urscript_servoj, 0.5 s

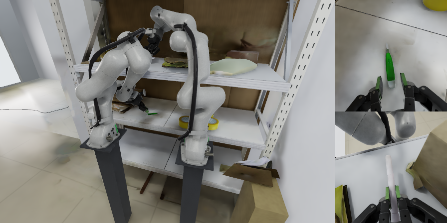R joints 25 25 10 -62 30 59 -122, 374 103 477, -66 15 -74, 22 98 0, 14. L joints 73 -46 -101 -167 -126 108 141, 344 134 46, 29 -60 -74, -90 -44 0, 42. Camera -785 -302 681, 86 19 -47, 22 -98 0
servoj([0.4384, 0.4286, 0.1696, -1.0898, 0.5312, 1.0380, -2.1256]) # right
rq_move(214) # right
servoj([1.2697, -0.7970, -1.7594, -2.9061, -2.2023, 1.8811, 2.4585]) # left
rq_move(132) # left

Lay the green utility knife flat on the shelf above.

servoj([0.4395, 0.4452, 0.1719, -1.0667, 0.5314, 1.0285, -2.1194]) # right
rq_move(254) # right
servoj([1.2795, -0.7739, -1.7609, -2.9031, -2.1947, 1.8990, 2.4711]) # left
